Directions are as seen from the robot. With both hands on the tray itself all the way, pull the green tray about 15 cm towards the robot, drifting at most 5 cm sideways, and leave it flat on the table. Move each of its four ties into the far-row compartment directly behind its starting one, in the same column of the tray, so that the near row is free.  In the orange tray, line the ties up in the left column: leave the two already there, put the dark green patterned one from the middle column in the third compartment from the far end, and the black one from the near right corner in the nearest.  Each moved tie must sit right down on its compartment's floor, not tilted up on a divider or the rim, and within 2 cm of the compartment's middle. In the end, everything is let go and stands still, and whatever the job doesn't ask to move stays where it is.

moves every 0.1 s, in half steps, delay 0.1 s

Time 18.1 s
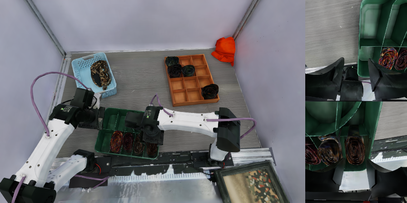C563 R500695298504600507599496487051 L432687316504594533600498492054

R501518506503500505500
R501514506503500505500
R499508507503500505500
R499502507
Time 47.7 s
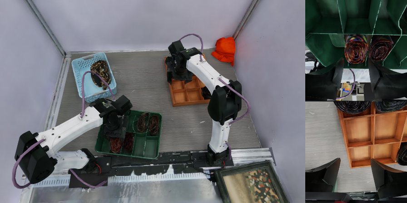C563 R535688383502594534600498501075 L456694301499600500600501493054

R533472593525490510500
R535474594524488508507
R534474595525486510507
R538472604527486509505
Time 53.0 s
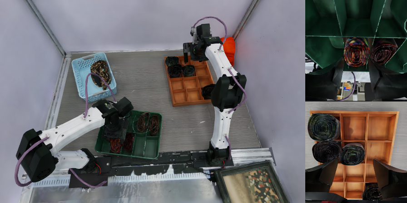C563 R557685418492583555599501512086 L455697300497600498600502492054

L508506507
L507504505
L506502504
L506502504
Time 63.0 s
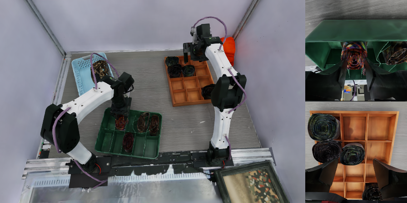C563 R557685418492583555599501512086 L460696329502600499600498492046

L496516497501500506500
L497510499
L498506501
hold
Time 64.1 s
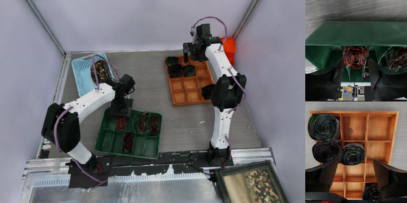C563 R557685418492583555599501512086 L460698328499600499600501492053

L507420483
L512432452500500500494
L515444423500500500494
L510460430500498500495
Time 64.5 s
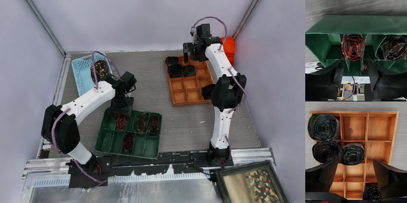C563 R557685418492583555599501512086 L462690325499600500600501491049

L507474420500496500493
L507488420498494501493
L510494412498494501495
L519492408501496497493
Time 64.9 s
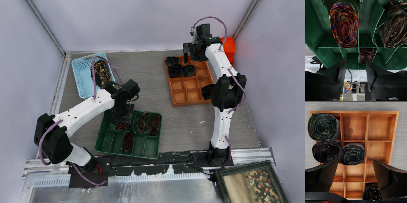C563 R557685418492583555599501512086 L464689313498600499599502489042

L518490411501494497493
L516490416501492497494
L509490442499492498500
L507496452499490498494
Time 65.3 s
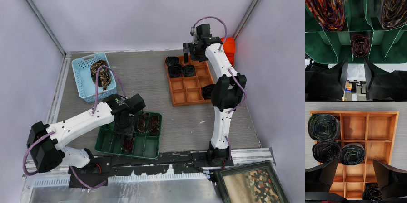C563 R557685418492583555599501512086 L467689301499600500599502488035

L504500458500492500495
L504504454500494500500
L506500459
L505498473501494497500
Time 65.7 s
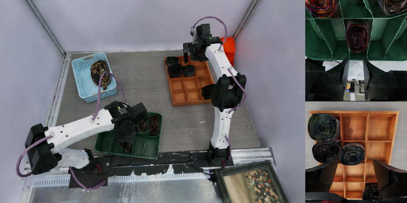C563 R557685418492583555599501512086 L468690293497600500599503489031

L503502483501494497500
L502506490
L501510493
L504510494
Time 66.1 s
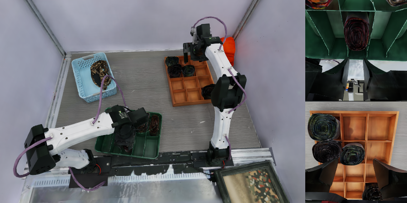C563 R557685418492583555599501512086 L468691291496600499600504491031

L504510494
L506506495502500495500
L505502497502500495500
L504496500502500495500
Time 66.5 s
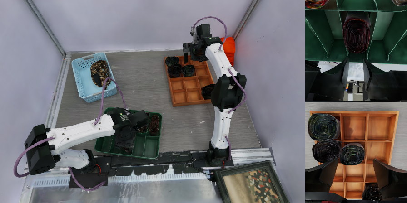C563 R557685418492583555599501512086 L468694290496600499600504492031

L504494498
L502494499
L501494497
L501494497
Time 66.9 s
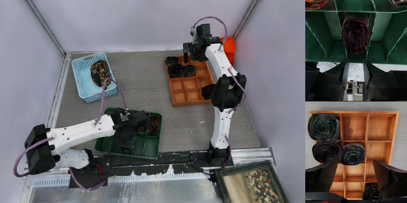C563 R557685418492583555599501512086 L469694291496600500600503492031

L501494497
hold
hold
hold
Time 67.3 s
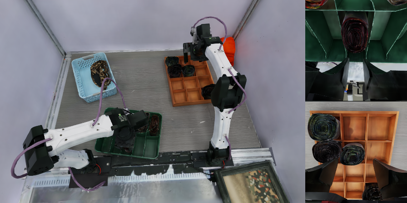C563 R557685418492583555599501512086 L469693290498600500600502492031

hold
L501512497
L502524495499502498500
L501534493
L504538494
L508528498
L512518501
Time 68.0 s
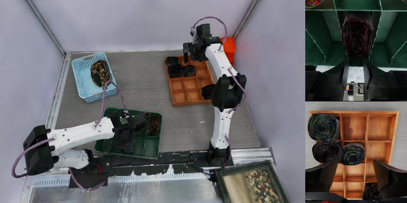C563 R557685418492583555599501512086 L467698289496600500600504491031

L512508501
L510504502
L506502499
L504502500
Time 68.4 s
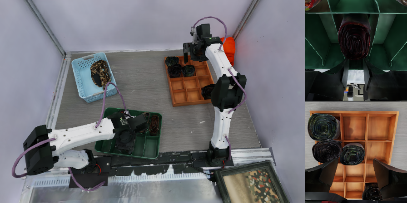C563 R557685418492583555599501512086 L468699289498600500600502491031

L504502509497500499511
L505502520497500499511
L505502529498500501509
L507502532
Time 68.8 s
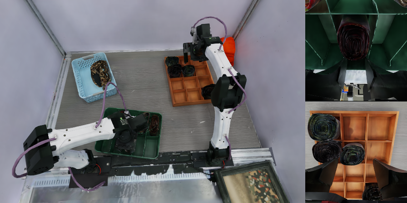C563 R557685418492583555599501512086 L469699290498600500600501492041

L507498532
L508494530
L506494530
L506494530
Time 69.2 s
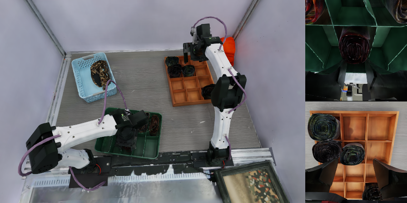C563 R557685418492583555599501512086 L469700293498600499600502492041

L507496532
L507496528
L505496524
L506494521
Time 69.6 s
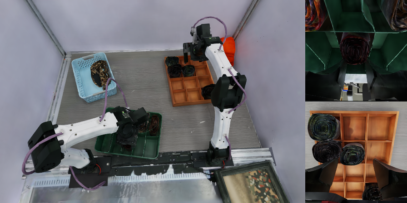C563 R557685418492583555599501512086 L469700295498600498600502492041

L505494520
L505494520
L504496518
L504496516
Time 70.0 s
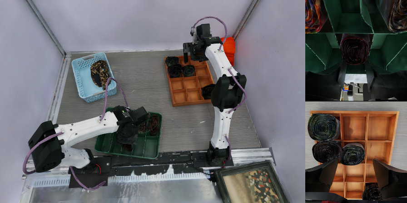C563 R557685418492583555599501512086 L470700295498600498600502491041

L501498511
L501498506
L500500504
hold
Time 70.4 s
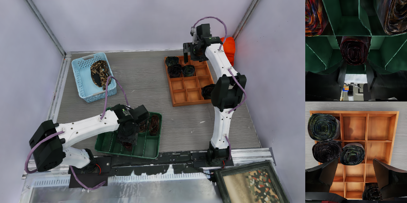C563 R557685418492583555599501512086 L470699297498600499600501491041

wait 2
L498504501
L498506501500498500500
L498506501
L498506501
L497506499500498500480
L497506499500498500480
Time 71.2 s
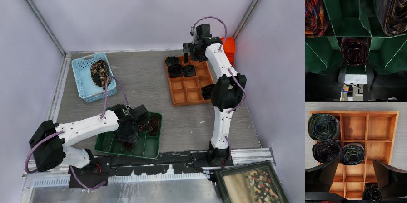C563 R557685418492583555599501512086 L470700297498600499600501491038

L497504499500498500484
L497504499500498500488
L496504497500498500488
L496504497500500500488
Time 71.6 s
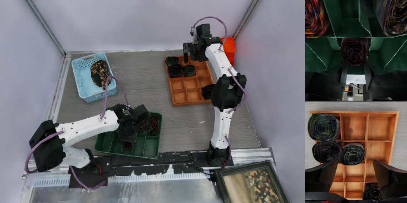C563 R557685418492583555599501512086 L470700297499600499600501491035

L496490491
L493474486
L492458484
L492446484
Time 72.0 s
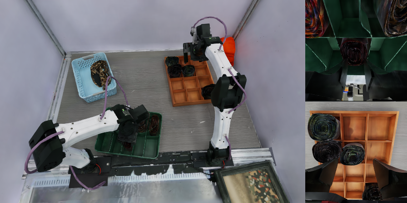C563 R557685418492583555599501512086 L470699297499600500600501491035

L494416487
L496394488
L495380489
L491378487
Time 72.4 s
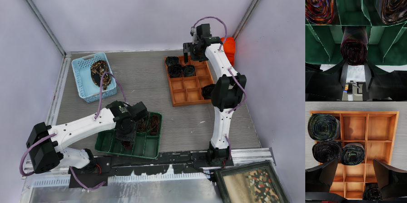C563 R557685418492583555599501512086 L470688298499600501600501492035

L489404505496500497490
L490428525495502494490
L490460547492502488490
L494478563488506486490
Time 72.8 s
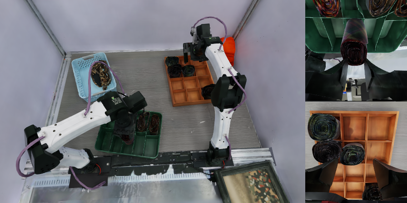C563 R557685418492583555599501512086 L470677302503600504600497494035

L503488561488510484490
L517488556489514478490
L524488548493514477490
L527486540495514476490
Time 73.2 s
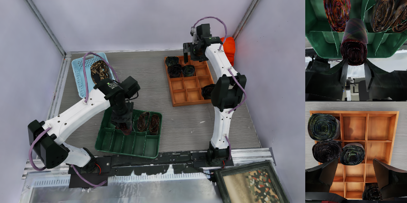C563 R557685418492583555599501512086 L468678313506600500600494497035

L526486534496512478490
L525486528496512479490
L523484515497510481490
L522488509496508484490
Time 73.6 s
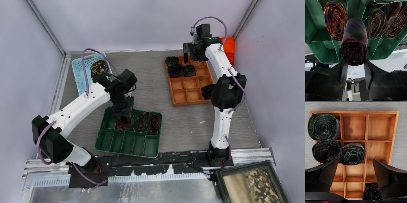C563 R557685418492583555599501512086 L468678320513599499599487495035

L522492505497508486490
L521496507496508487490
L520500508496506488490
L519504506495506489490
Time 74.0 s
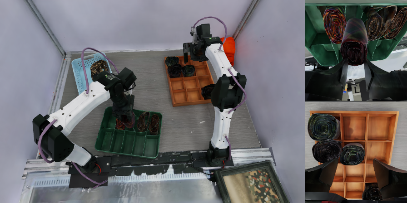C563 R557685418492583555599501512086 L469679322515599499599485494035

L519500502495506489490
L519498497495506489490
L516496492496506491490
L515494490494506492490
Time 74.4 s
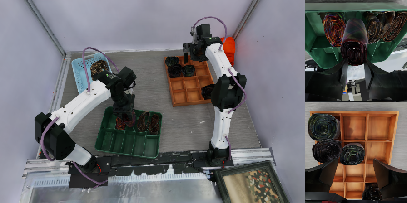C563 R557685418492583555599501512086 L469680323516599500599484494035

L513494489494506492490
L513494489494506492490
L511494490495504494490
L509496491496502496490
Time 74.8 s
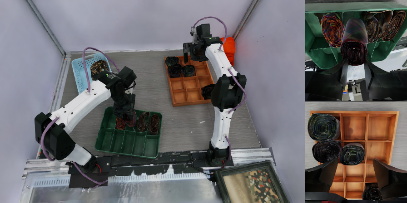C563 R557685418492583555599501512086 L470680323518598499598482493035

L506496495
L503496496
hold
hold
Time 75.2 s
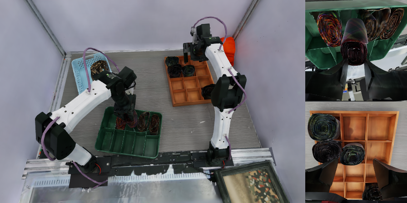C563 R557685418492583555599501512086 L471680322520598497598480493035

hold
hold
hold
hold
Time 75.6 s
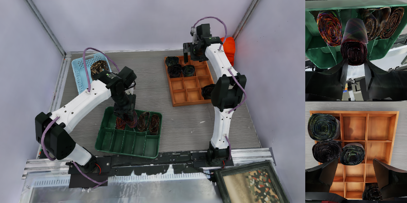C563 R557685418492583555599501512086 L471679322520598497598480493035

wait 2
L502508504501502502490
L503514505501504502490
L503522505
L501528506
L495528507
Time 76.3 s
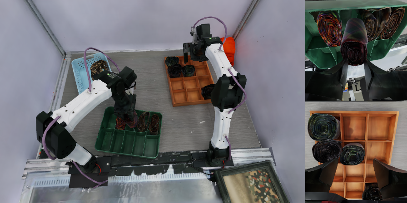C563 R557685418492583555599501512086 L471680323519598496598480492035

L487530504
L479528504
L478522504
L482522504
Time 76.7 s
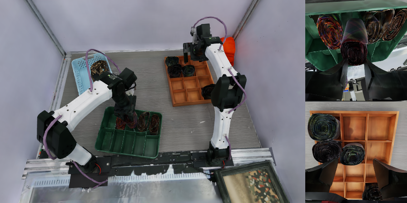C563 R557685418492583555599501512086 L470683323519598495598481491035

L488522504
L496530500
L502534499504500503490
L511544499505500515490
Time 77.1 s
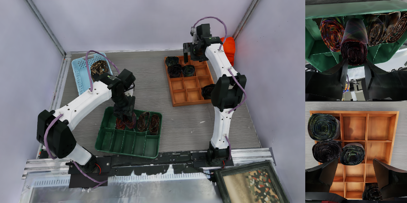C563 R557685418492583555599501512086 L469686323519598495598481491035

L514546497506500526490
L514546497505500529490
L512546501506496526490
L508534507508494521490
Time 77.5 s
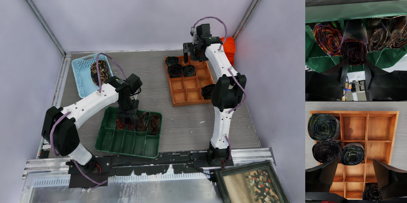C563 R557685418492583555599501512086 L471691322509599495599490488035

L509528509509494518490
L508526507508494516490
L506524508508494512490
L503522510508494507490
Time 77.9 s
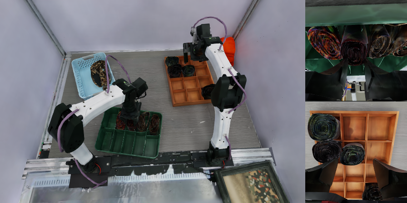C563 R557685418492583555599501512086 L473695322501600496599498488035

L501522511507496505490
L501522506506496504490
L499522503504498503490
L498520501
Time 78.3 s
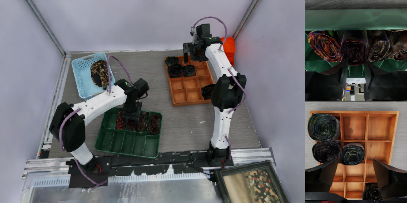C563 R557685418492583555599501512086 L473696323500600498599500489035

L497518499502498504518
L497516499502498504518
L496516497502498504515
L496514496
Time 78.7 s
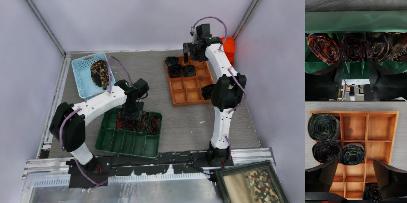C563 R557685418492583555599501512086 L473697323501600499599499489051

L496510496
L497504499
hold
hold
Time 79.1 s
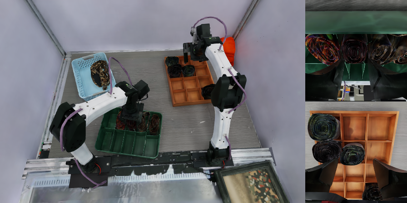C563 R557685418492583555599501512086 L473698323499600499599501490052

hold
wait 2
R499516498500502500500 L499482498
R498534496 L499464498
R497550495 L490438503
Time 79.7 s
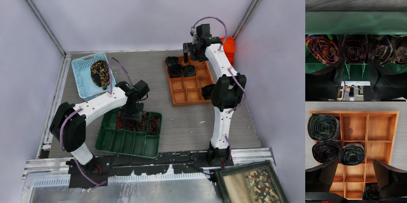C563 R557688418492584554599501512086 L473698323499600499600501490052

R498548496 L483414511
R499516507509504500500 L459418520
R498488514512504501500 L432430525
R497468517514504502500 L425448519
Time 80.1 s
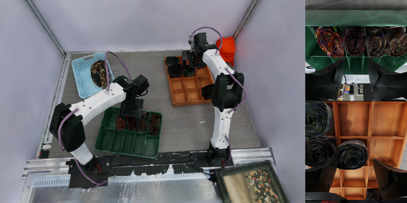C563 R558698415493586550599502512086 L472690325499600500600501491052

R498466514512504501500 L419450522
R500468509512504501500 L423448525503508496500
R501470506509502500500 L421448530504508496500
R500470504509502500500 L417446535506508495500
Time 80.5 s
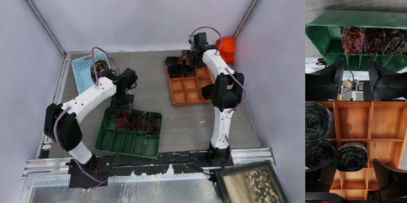C563 R557697417493585552599502511086 L459687330498600497600502494052

R500476504506502499500 L416446533506508495500
R499488503 L419448531506510495500
L425450528504510496500
R497506499 L435454521505510497500
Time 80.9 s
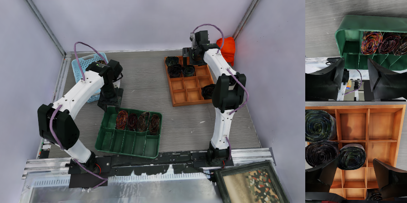C563 R558693417493583556600501510086 L448683335498600497600501495052

R497506499 L445458516505512497500
R497506499 L455466513504510498500
R497506499 L461470511503510496500
R499506498 L473474509503508496500
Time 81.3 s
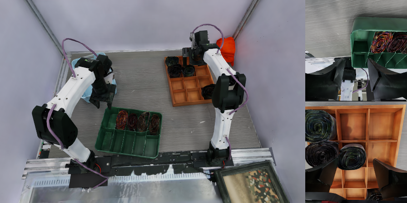C563 R558693417494583556600501510086 L439679338499600499600501493052

R499506498 L479478506501506497500
R499506498 L483480506501506497500
R499506498 L481480507
R500506500 L478482511
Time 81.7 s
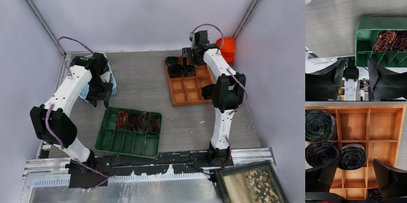C563 R557693417494583556600501510086 L437678339499600499600501491052

R502506499 L478482509
R502506499 L480484510
R502506499 L486484507
R502506499 L491486504
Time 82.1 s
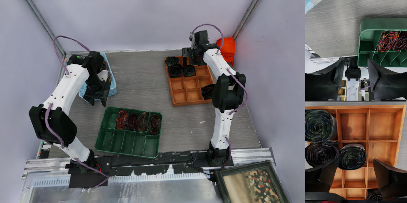C563 R557693417494583556600501510086 L434677340499600499600501491052

R502506499 L495486503
R500506500 L496488502
R500504500 L496488502
R500504500 L497488504
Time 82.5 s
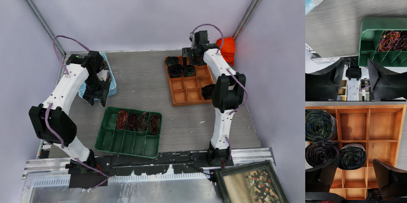C563 R557693417494583555600501510086 L434677340499600499600501490052

R500504500 L497488504
L498492501
hold
hold
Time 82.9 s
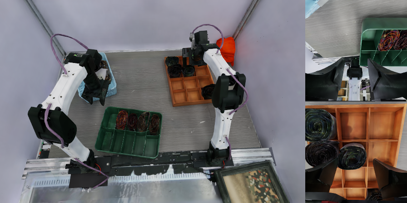C563 R557694417494583555600501510086 L433676341499600500599501490052

hold
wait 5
R499508498
R496518497
R496528497
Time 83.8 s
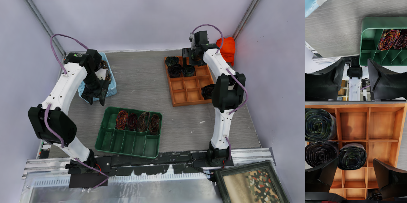C563 R557694417494583555600501510086 L433675340500600500599500489052

R497538499
R496540497
R497536499
R497534499
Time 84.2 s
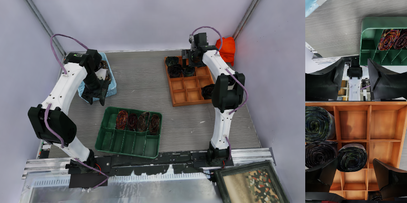C563 R557697417494583555600501510086 L433675340500600500599500489052

R497534499
R497536499
R497536499
R496532497
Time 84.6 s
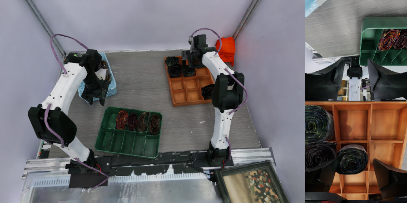C563 R557700417494583555600501510086 L433675340500600500599500489052

R498528496
R498522496
R498518496
R497518495
